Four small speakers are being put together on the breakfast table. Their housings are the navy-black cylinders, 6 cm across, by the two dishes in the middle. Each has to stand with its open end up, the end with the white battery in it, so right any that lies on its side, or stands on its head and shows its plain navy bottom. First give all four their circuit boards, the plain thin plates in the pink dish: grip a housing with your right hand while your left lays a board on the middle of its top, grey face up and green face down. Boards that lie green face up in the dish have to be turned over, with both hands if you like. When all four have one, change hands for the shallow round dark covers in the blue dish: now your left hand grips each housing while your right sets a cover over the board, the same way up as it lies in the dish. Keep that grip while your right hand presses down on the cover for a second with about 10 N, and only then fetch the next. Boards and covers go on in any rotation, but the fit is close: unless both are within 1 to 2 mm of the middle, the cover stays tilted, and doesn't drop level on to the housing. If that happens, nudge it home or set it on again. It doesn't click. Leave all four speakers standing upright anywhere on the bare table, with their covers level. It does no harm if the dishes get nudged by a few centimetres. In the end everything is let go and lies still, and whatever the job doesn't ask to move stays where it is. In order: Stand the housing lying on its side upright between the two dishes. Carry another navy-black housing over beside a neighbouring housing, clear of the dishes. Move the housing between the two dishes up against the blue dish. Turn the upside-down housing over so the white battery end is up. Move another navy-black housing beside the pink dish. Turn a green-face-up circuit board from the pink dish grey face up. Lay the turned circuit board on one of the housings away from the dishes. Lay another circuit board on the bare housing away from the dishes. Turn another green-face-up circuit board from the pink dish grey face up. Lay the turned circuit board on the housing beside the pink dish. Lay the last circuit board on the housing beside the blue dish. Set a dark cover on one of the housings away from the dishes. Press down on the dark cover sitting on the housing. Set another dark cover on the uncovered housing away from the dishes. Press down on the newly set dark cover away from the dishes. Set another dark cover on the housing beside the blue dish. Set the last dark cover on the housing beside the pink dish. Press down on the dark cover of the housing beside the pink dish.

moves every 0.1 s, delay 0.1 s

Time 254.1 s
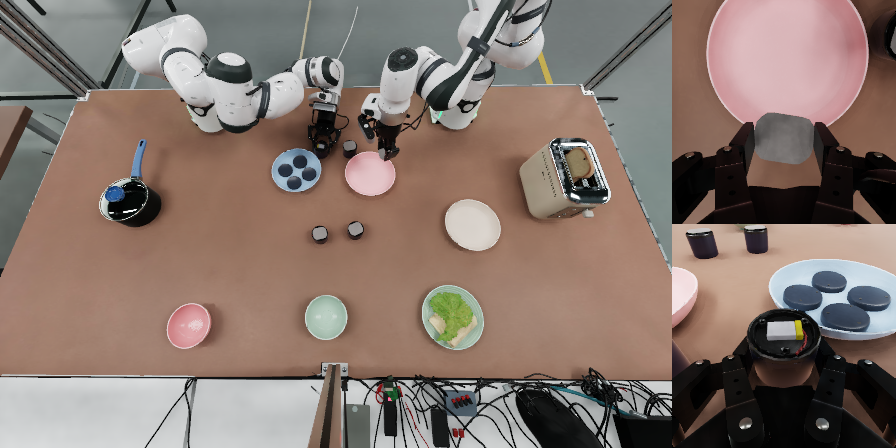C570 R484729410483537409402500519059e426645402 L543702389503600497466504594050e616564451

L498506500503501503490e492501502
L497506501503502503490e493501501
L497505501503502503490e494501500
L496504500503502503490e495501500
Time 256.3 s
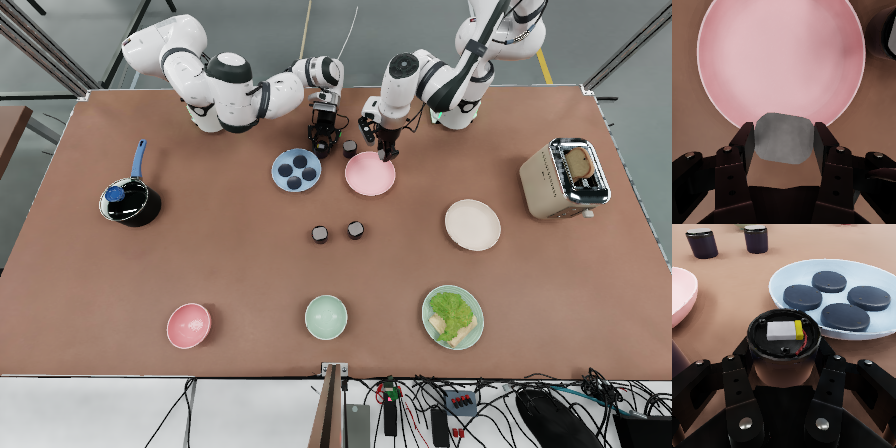C570 R484729410483537409402500519059e426645402 L543703390502600500467501594050e613565452

hold
hold
hold
hold
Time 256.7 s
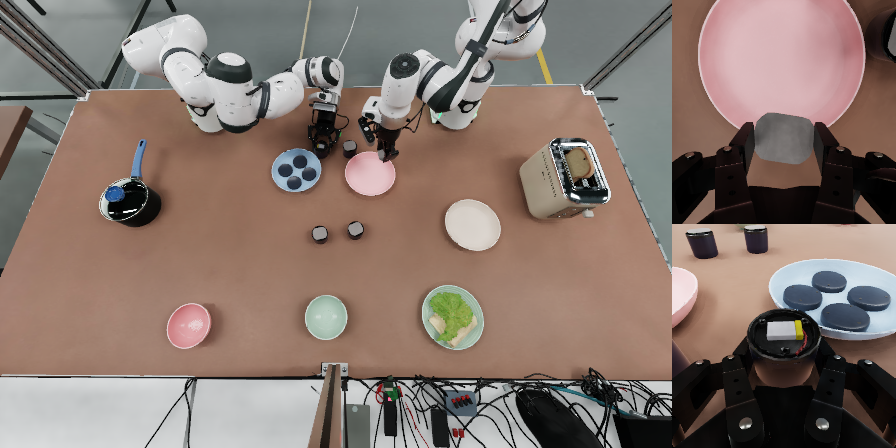C570 R484729410483537409402500519059e426645402 L543704390501600500467500594050e613565452

L500502501
L500502501
L500502501
L500502501
L500502501
L500502501
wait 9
Le500500500
Le500500501
Le499500501
Le499500501
hold
hold
hold
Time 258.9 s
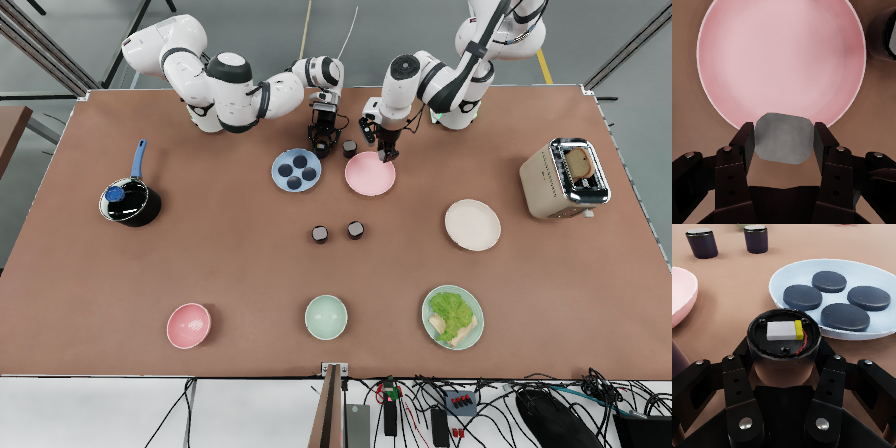C570 R484729410483537409402500519059e426645402 L543704390501600500467500594050e613565451

hold
hold
hold
hold
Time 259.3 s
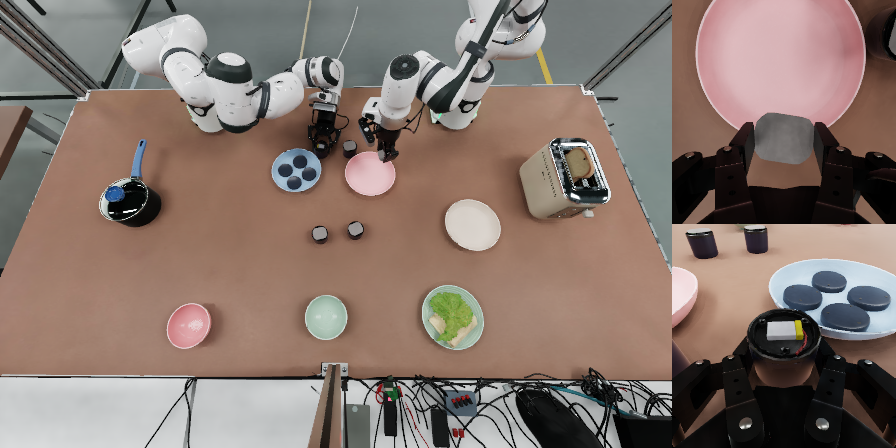C570 R484729410483537409402500519059e426645402 L543704390501600500467500594050e613565451

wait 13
Le500500501
Le500500501
Le500500501
Le500500501
hold
hold
hold
hold
Re504486505
Re507473511
Re511460517
Re513451524
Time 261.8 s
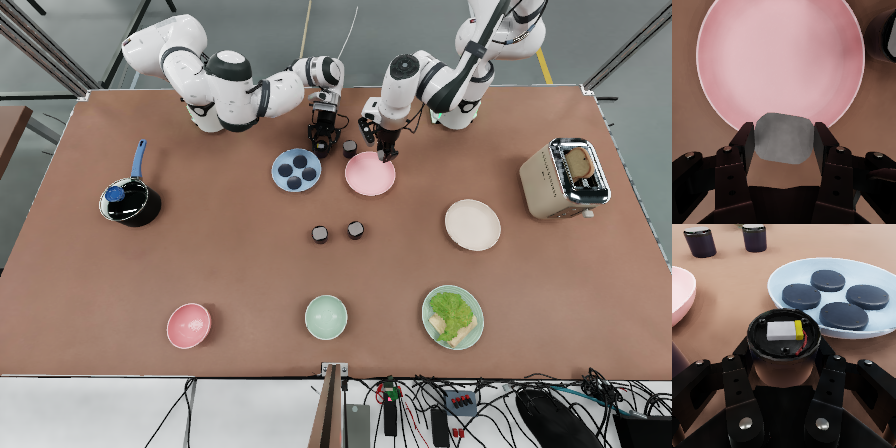C570 R484729411482538410402500520059e427641404 L543704390501600500467500594050e613565451

R501500498e514448529
R501500498e513449532
R501500498e511452534
R501500498e510455536
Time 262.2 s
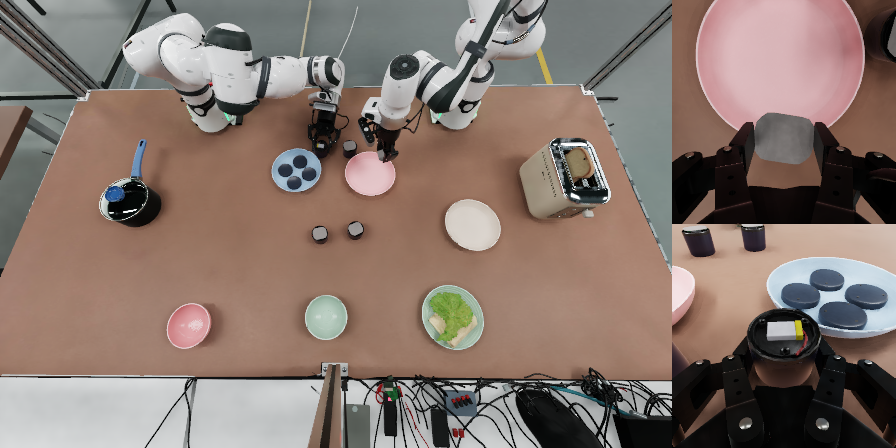C570 R484729411482538409402499520059e430630410 L543704390501600500467500594050e613565451

R501500497e509458538
R501500497e508460540
R501500497e507462542
R501500497e505470536
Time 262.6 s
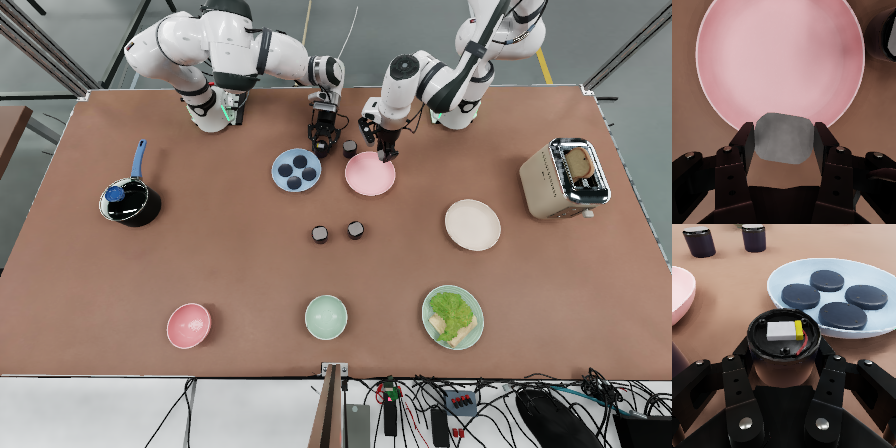C570 R484729411482538409402499520059e433619420 L543704390501600500467500594050e613565451

R501500498
R501500497
R501500497
R501500497
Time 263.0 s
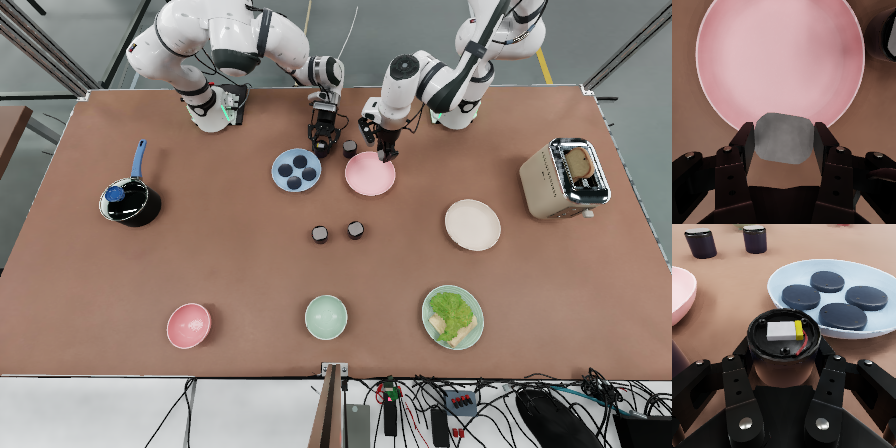C570 R484729411482537409402499519059e434614427 L543704390501600500467500594050e613565452

R501500497
R501500497
R501500497
R501500497
R501500497
R501500497
R501500497
R501500497
R501500497
R501500497
R501500497
R501500497
R501500497
R501500497
R501500498 L498500501500499500490
L495501502500497500490
R501500499 L479502509500489500490
R500500500 L464503514500481500490
L445505521500473500490
L450507517501478501490
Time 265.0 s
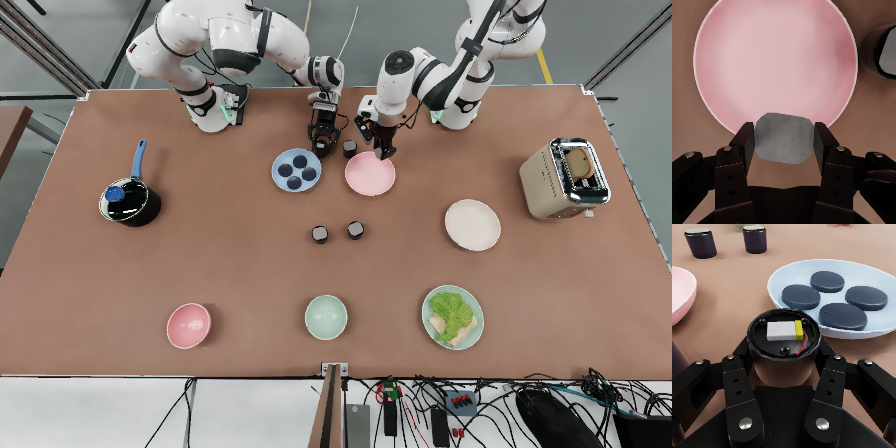C570 R484729411482537409402499519059e434614427 L537702393502600497454503589050e612565450

L440511521503474502490
L454513515504481502490
L442516521504474502490
L430517526504469502490
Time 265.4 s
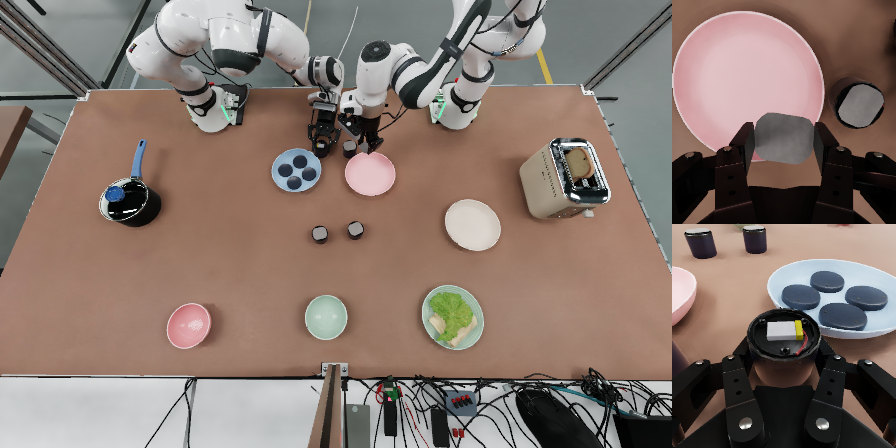C570 R484729411482537409402499519059e434614427 L524702398501600497435503576050e609567442

L418518531504462502490
L410521534504460502490
L414526531504461501490
L420532526503463500490
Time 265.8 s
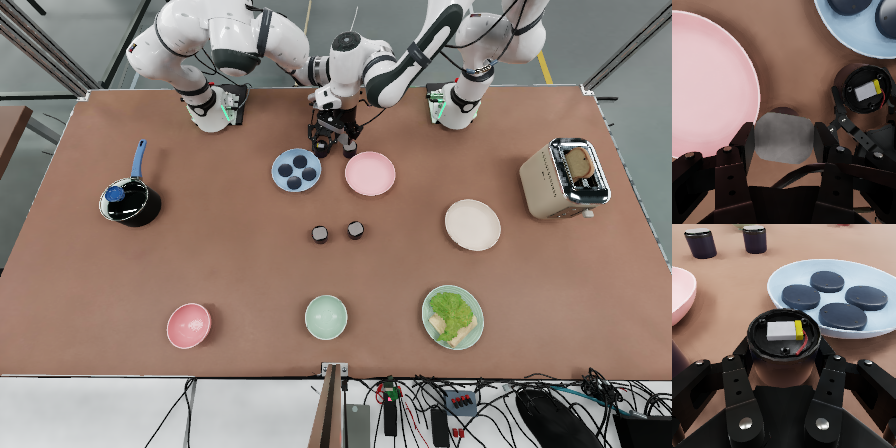C570 R484729411482537409402499519059e434614427 L501701408499600498411500546050e601573431

L438542517503471499490
L454551510502478499490
L472553502501487498490
L484551498500492498490
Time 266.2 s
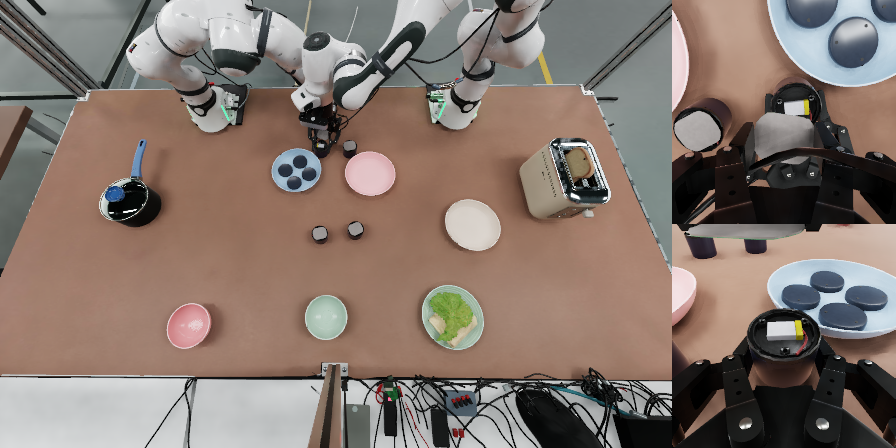C570 R484729411482537409402499519059e434614427 L487708414499600501403499523050e590580425

L490543497499496499490
L492535497499497500490
L492530499
L492528499
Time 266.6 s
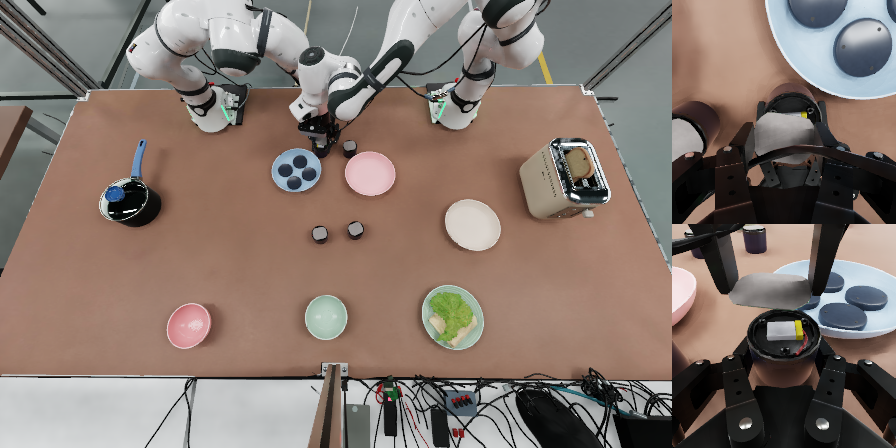C570 R484729411482537409402499519059e434614427 L486714413500600502402500520050e587584422

L492527500
L492528501
L492527501
L492526501
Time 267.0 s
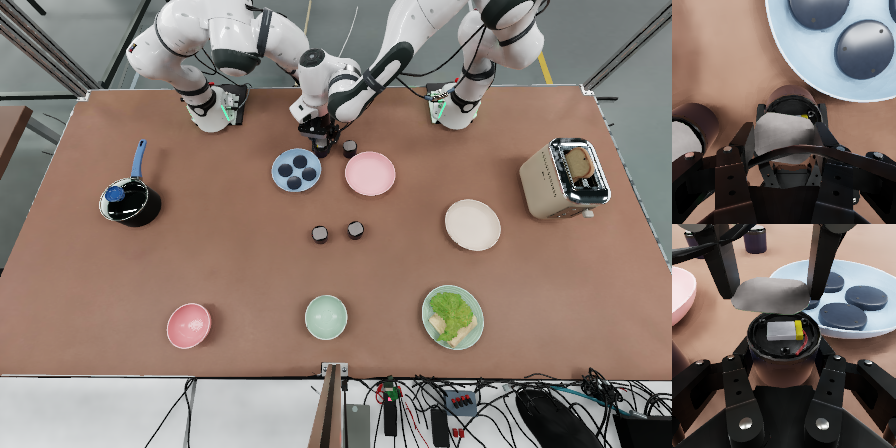C570 R483729411482537409402499519059e434614427 L486715413500600502402500520050e586585421

L492525500
L492524500
L494523501
L496518502
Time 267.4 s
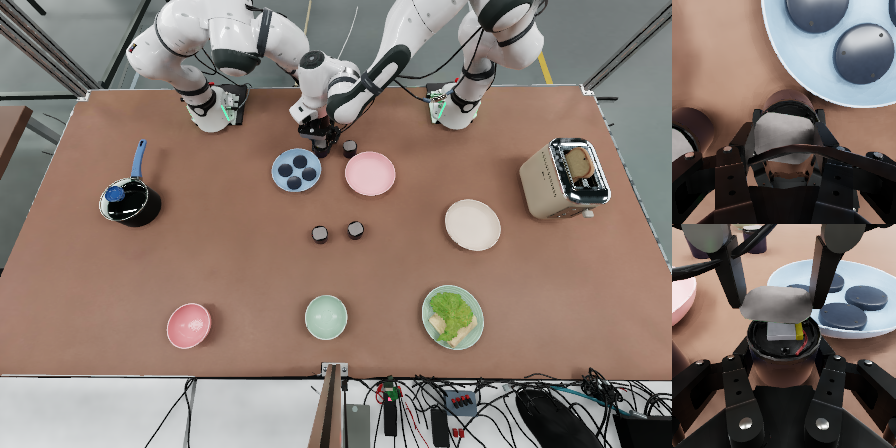C570 R483729411482537409402499519059e434614427 L485718413499600500402499519050e584586421

L498511501
L499504499
hold
hold
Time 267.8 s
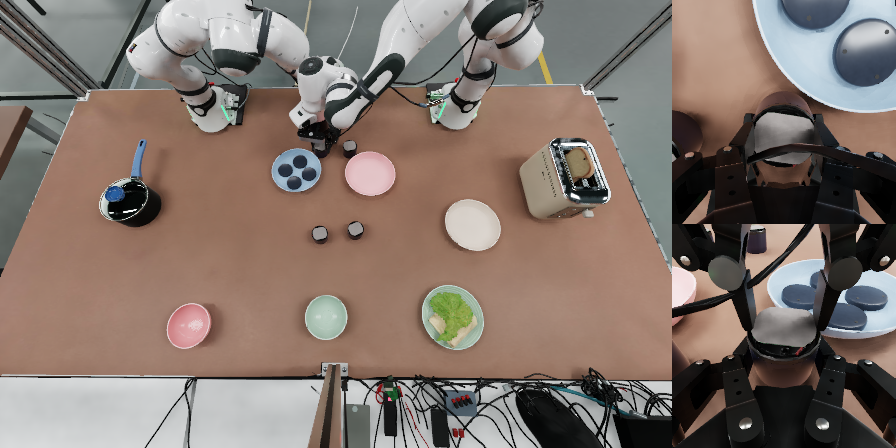C570 R483729411482537409402499519059e434614427 L484721413499600501402499519050e583589419

hold
L502500501
L502500501
L502500501
L502500501
L502500500
L502500500
L502500500
L502500500
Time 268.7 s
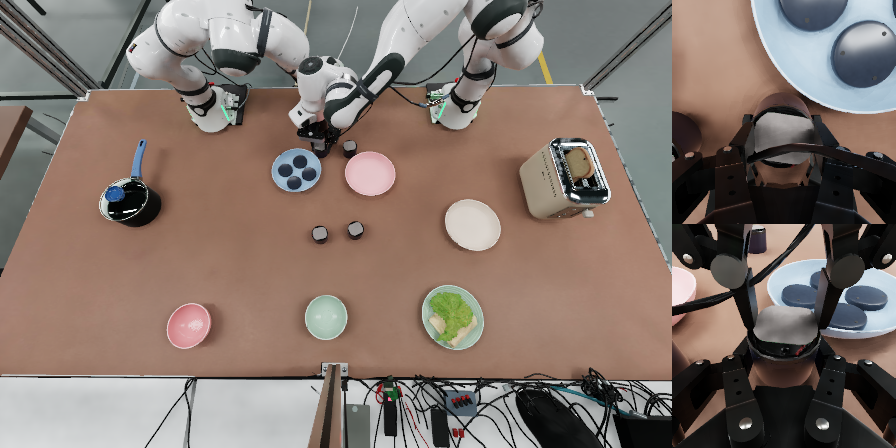C570 R483729411482537409402499519059e434614427 L484721413499600500402499519050e583589419

L502500500
L502500500
L502500500
L502500500
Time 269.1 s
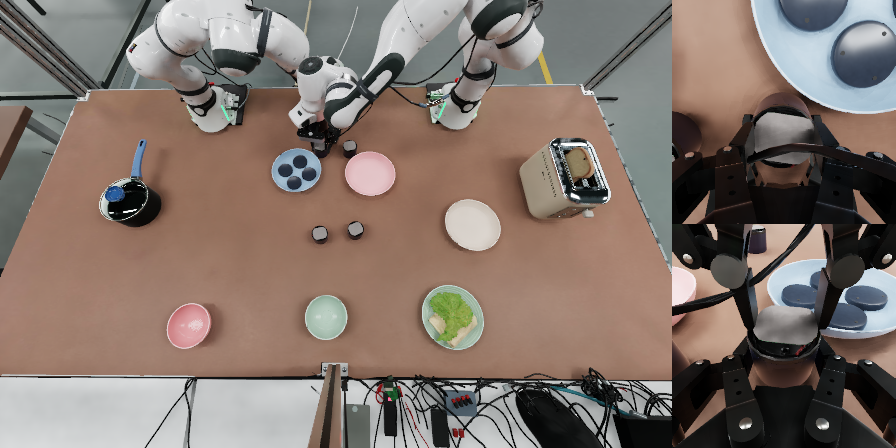C570 R483729411482537409402499519059e434614427 L484721413499600500402499519050e583589419

L502500500
L502499500
hold
hold
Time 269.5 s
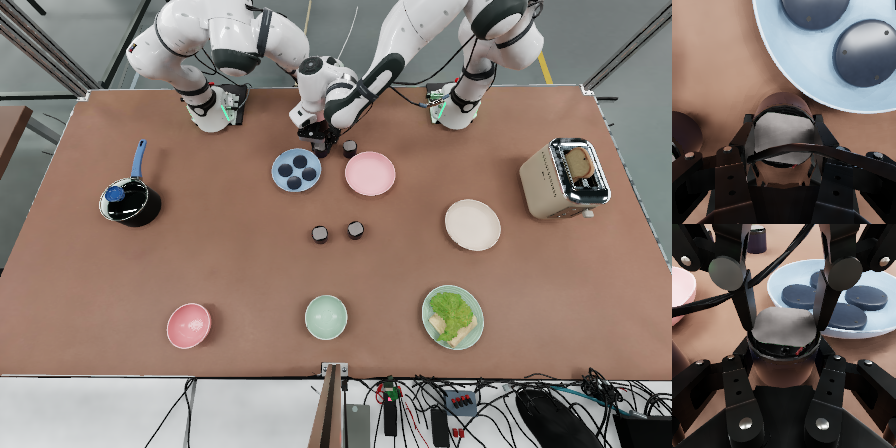C570 R483729411482537409402499519059e434614427 L484721413500600500402499519050e583589419

hold
hold
L501499501
hold
L501499501
L501498501
L501498501
L501498501
L501498501
L501498501
L501498501
L501498501
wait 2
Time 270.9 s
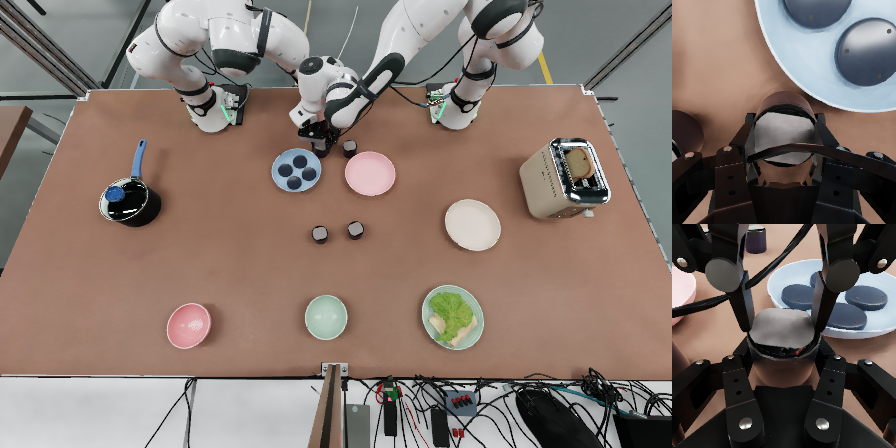C570 R483729411482537409402499519059e434614427 L484721413500600500402500519050e583588420

hold
hold
hold
hold
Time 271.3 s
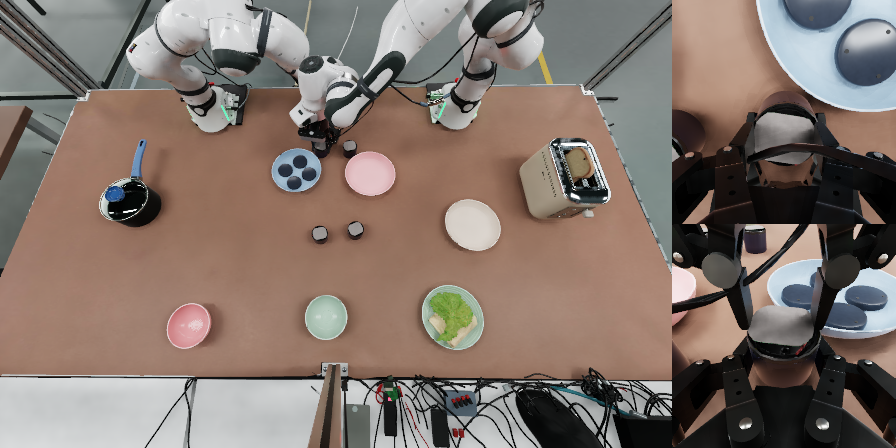C570 R483729411482537409402499519059e434614427 L484721413500600500402500519050e583588420

hold
hold
hold
hold
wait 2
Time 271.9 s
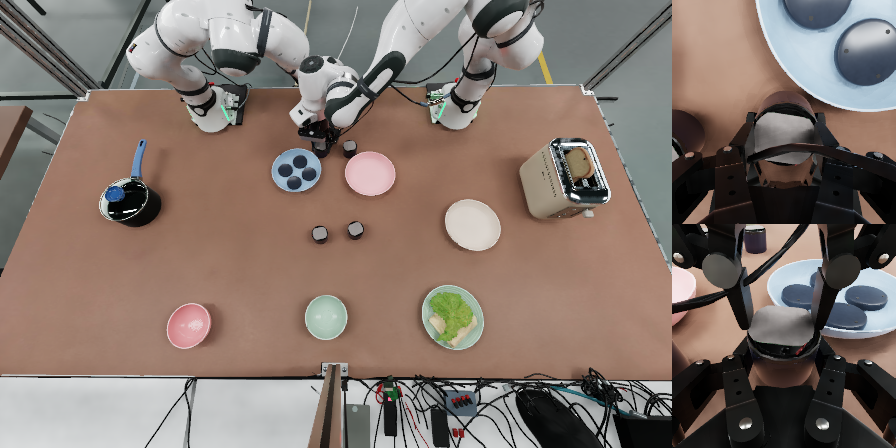C570 R483729411482537409402499519059e434614427 L484721413500600500402500519050e583588420

hold
hold
hold
hold
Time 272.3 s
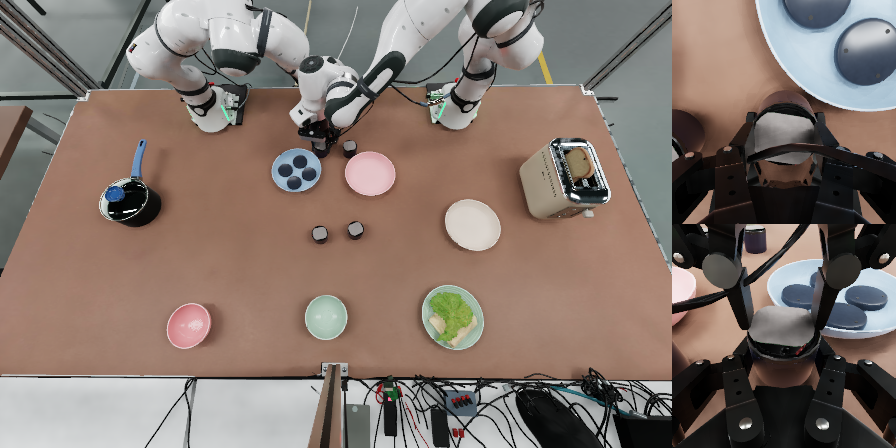C570 R483729411482537409402499519059e434614427 L484721413500600500402500519050e583588420

L499501500500500500518
L499501500500500500518
L499501500500500500518
L499501500500500500509
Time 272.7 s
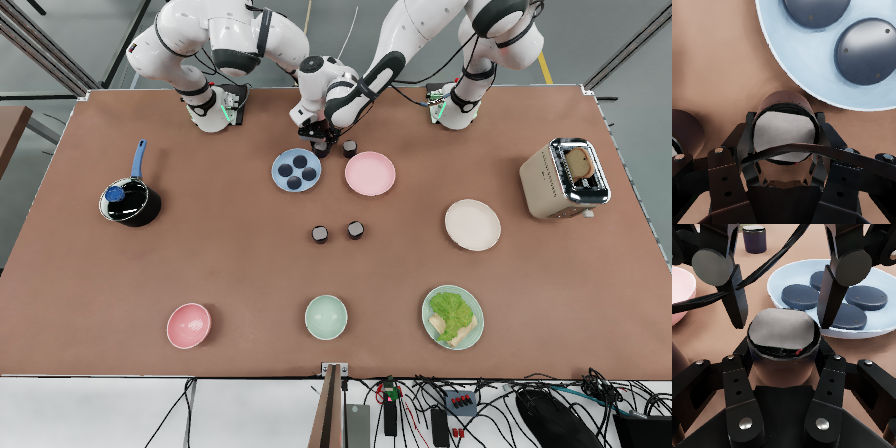C570 R483729411482537409402499519059e434614427 L484721413499600500402500519068e583588420

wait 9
L500493499
L500486498
R501499500 L500481487495501501500
R501498499 L502478476490501502500
R501497499 L505481452480502504517
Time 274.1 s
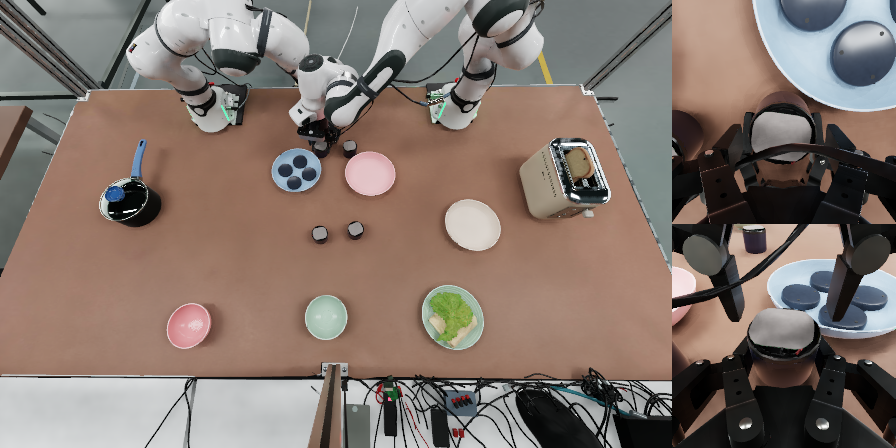C570 R483729411482537409402499519059e434614427 L483719412498600498402499519068e583587421

R501497499 L508487431472502506517
R501497499500500499519 L511493418467503508516
R501497499500500499519 L513496414465504509505
R501497499500500499519 L514497413464504509500
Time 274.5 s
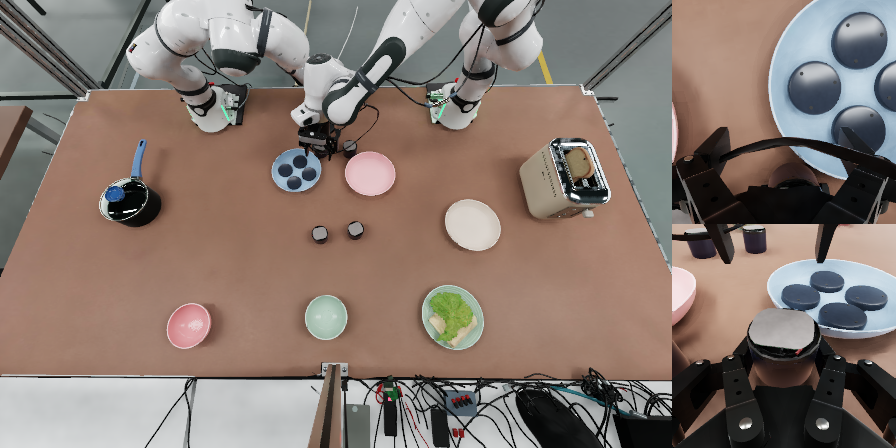C570 R483730411481539410402499520069e434614427 L484717388490594466403497523084e583586424

R504492496498499498509 L513496413464504509500
R507483494496498498500 L511495414464504509500
R508479496496498498500 L507497414464504509500
R509465505496498498500 L503500414465503509500
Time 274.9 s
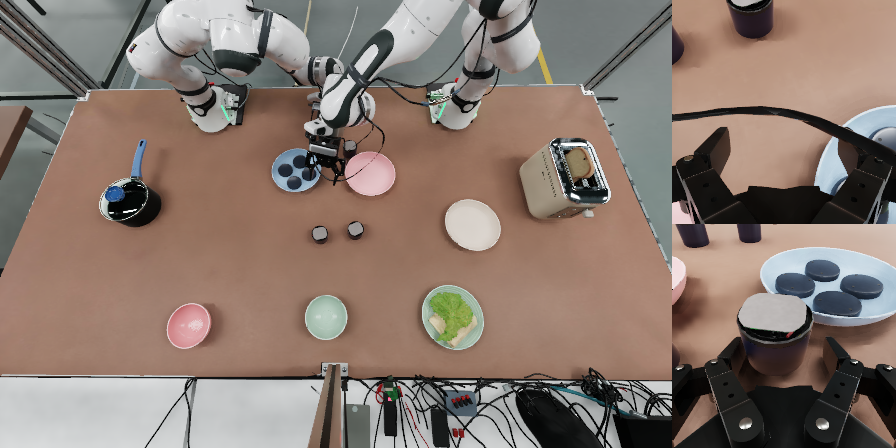C570 R482732413481540410402498520078e434614427 L489716362478572434404497528085e580587425

R511451514496498498500 L500503412464503508500
R513435522496498498500 L496508424470502507500
R514424526495498499500 L494512437475502505500
R512425521495497499500 L493519458484501503500
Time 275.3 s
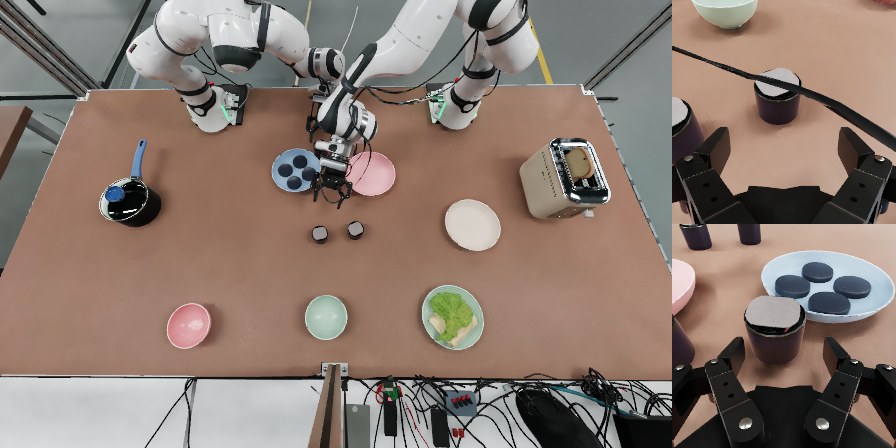C570 R483724421480542411402500522078e433610430 L491717339471546416405498531085e575594423

R510432515496497500500e482457524 L492522474489501502500e486531480
R502449494502497499500e470452508 L493517485493501501500e493523482
R494462476508497498500 L494512490496500501500
R483473453518497495494 L497505491
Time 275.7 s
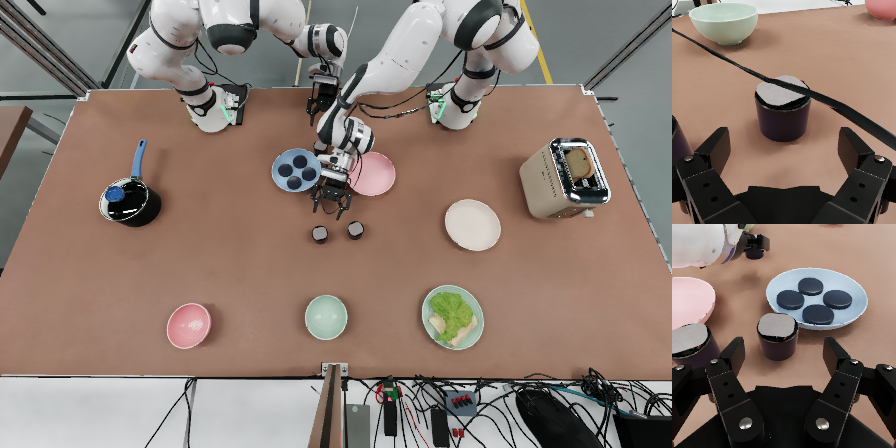C570 R485713427481546413402500522078e427600431 L490723335470539413405500533085e571601420

R472477436526498494494 L498500490
R463478423531498493495 L499498491e508504484
R458477420531497492500 L499499492e509504482
R463477437520496494500e412442516 L501500492
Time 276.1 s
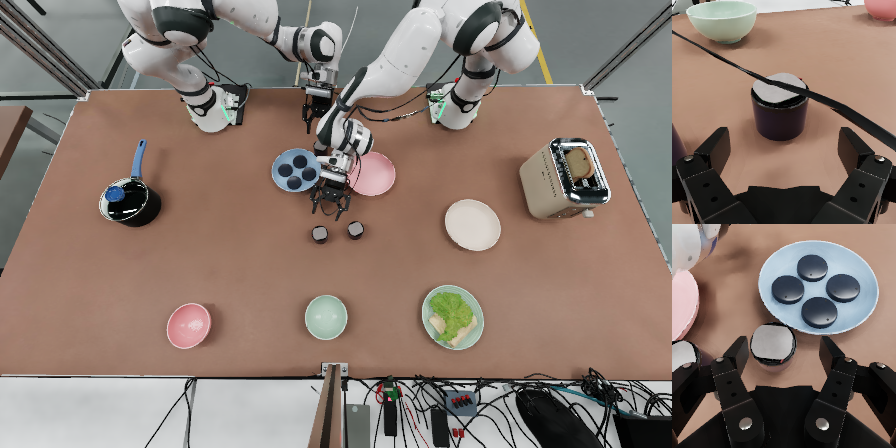C570 R479713412484576437403500524072e407586422 L488723335469538413405498532085e571602418

R462480443518496495500e426452531 L503501492
R472482462510495498500 L503501492498500497500
R473483458513495497500 L502501494497500497500e508504486
R479484465508495499500 L501501495497501497500e509505484
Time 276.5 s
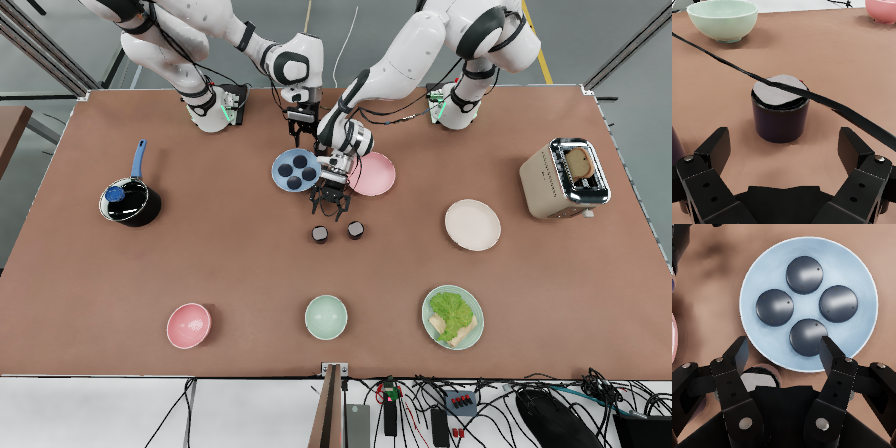C570 R471711400490590457403501525072e385575421 L488723334469538413405497532085e573602415

R474488452515496497500 L502501494498500497500
R468493443521496496500 L505502493498500497500
R468504441523496495500 L505501493498500496500
R470515443524496494500 L504500494497500496500
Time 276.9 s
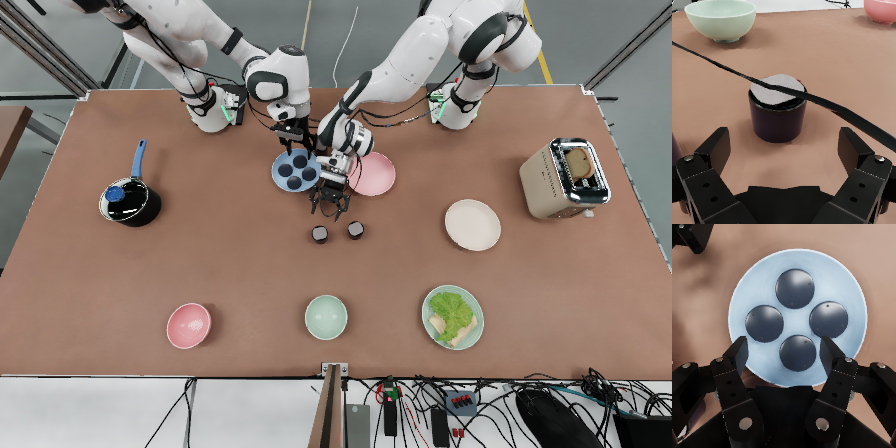C570 R463710387495597477403501525072e374575418 L488723334469538413405496532085e574603413

R482529465519496495500 L503500495497500497500e509504486
R495536482514496496500 L503500495498500497500e510504484
R504535492507496498500 L504501495498500497500
R507529493501495500500 L506501494498500496500
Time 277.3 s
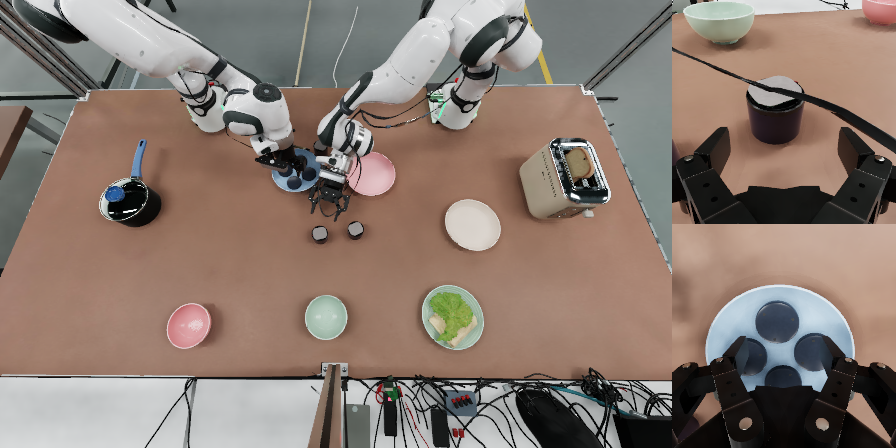C570 R456720380500600496404501527072e365581407 L488723334469538413405496532085e575603412

R507519490497494501500 L506500494498500496500
R506511486495495501500 L504500496497500497500
R504503483494496501500 L504500496498500497500e509504486
R502499482494497501500 L504500496498500497500e510505485
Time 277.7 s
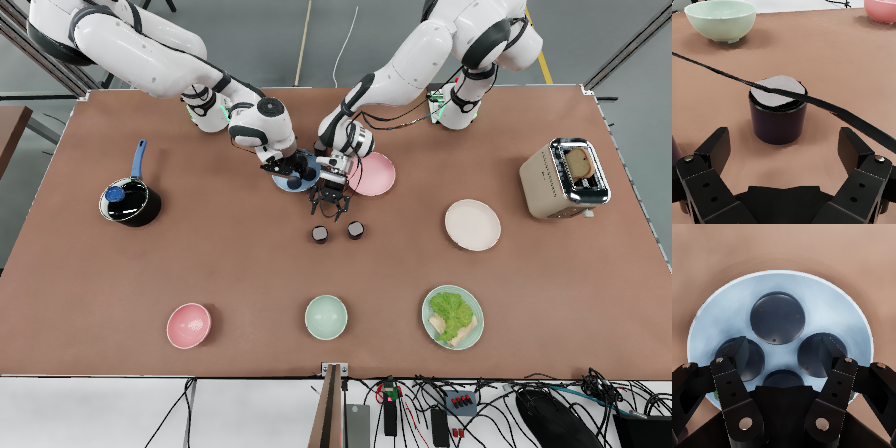C570 R458727382500600499403500525072e367586400 L488723334469538413405496532085e576603410

R501497482494497501500 L505501495498500497500
R500497482494497501500 L506501494498500496500
R500497483494497501500 L506501495497500496500
R500497483494497501500 L505500496497500497500
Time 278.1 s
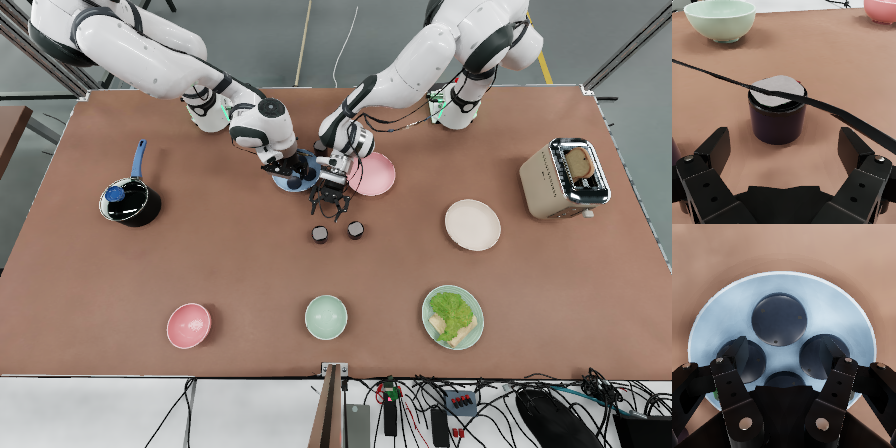C570 R458727382500600499403500525072e367587400 L488723333469538413405497532085e577603408

R500497483494496501500 L504500497497500497500
R500497483494496501500 L504500497498500497500
R500497483494496501500 L504500496498500497500
R500497484494497501500 L504500496498500497500
R500497484494497501500 L505500496498500497500
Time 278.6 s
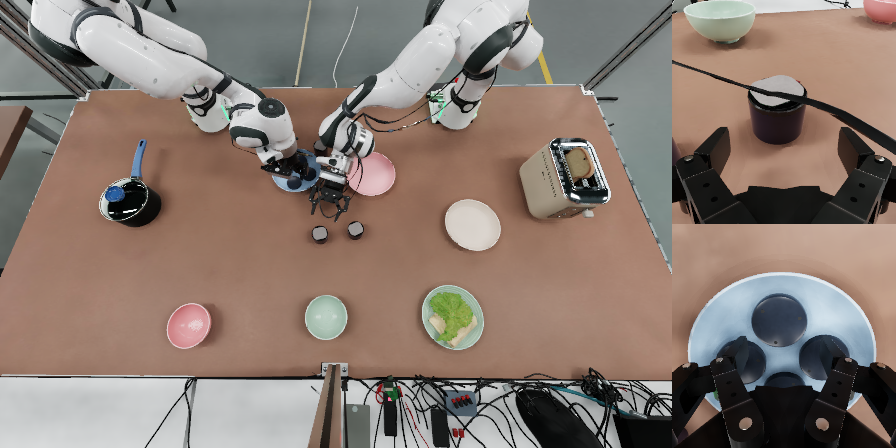C570 R458727381500600498403501524072e367587400 L488723334469538413405497532085e577604408

R500497486495497501500 L505500496498500497500
R500497488496498501500 L505500496498500497500
R500497489496498501500 L505500496498500497500
R500497489496498501500 L505500496498500497500
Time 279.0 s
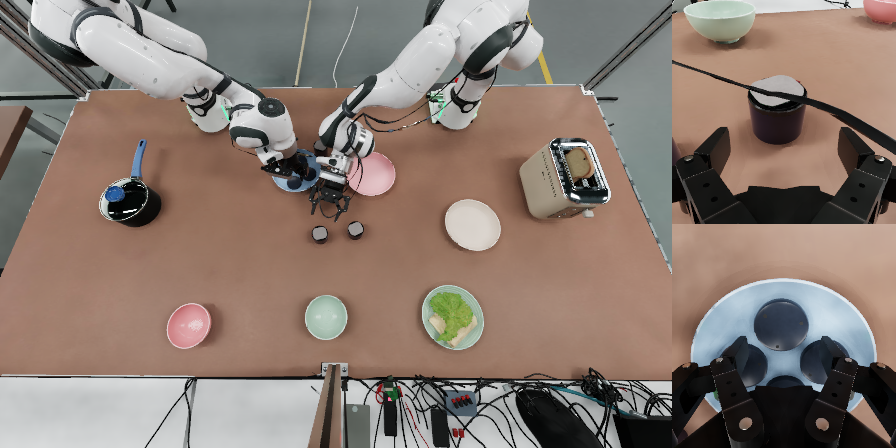C570 R458727380500600497403501524072e367587400 L488723333469538413405497532085e578604408

R500497489496498501500 L504500496498500497500
R500497489496498501500 L503501497
R500497489496498501500 L501501499
R499498491497498501500
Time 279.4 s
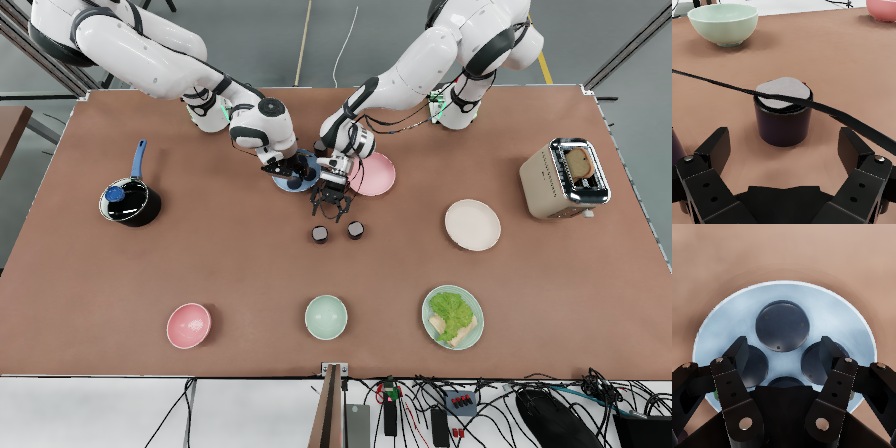C570 R458726379500600496403501523072e367587400 L489723332470538412405499532085e578604407

R498498494
R498499496
R497499498
R497499498
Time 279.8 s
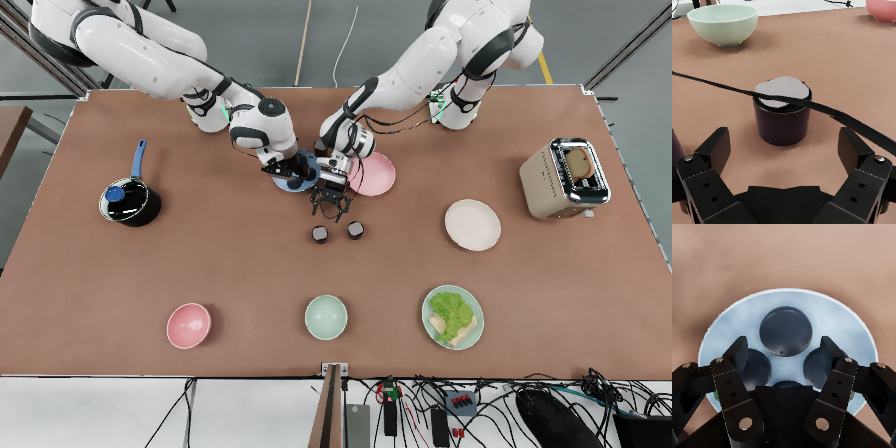C570 R458726378501600495403502523072e367587400 L489723333470537412405500532085e578604407

R497499498
R497499498
R497499498
R497499498
R497499498
R498499499
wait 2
